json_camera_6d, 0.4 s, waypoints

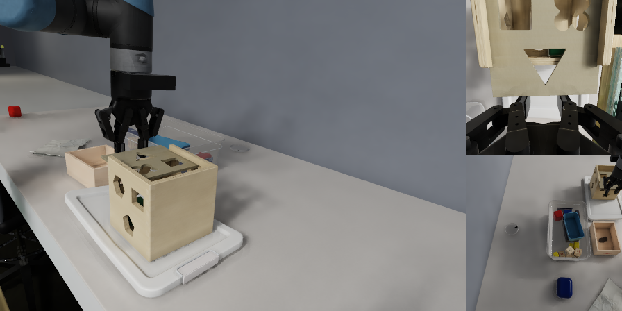R -206 -10 632, -10 95 29, -70 14 -70, 38. Camera 348, 6 -94 -32
{"arm": {"position": [-0.206, -0.010, 0.632], "rotation": [0.711, 0.270, -0.649, -0.696, 0.143, -0.704], "gripper": 0.038}}

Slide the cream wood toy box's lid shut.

{"arm": {"position": [-0.180, -0.004, 0.607], "rotation": [0.714, 0.255, -0.652, -0.696, 0.150, -0.703], "gripper": 0.037}}
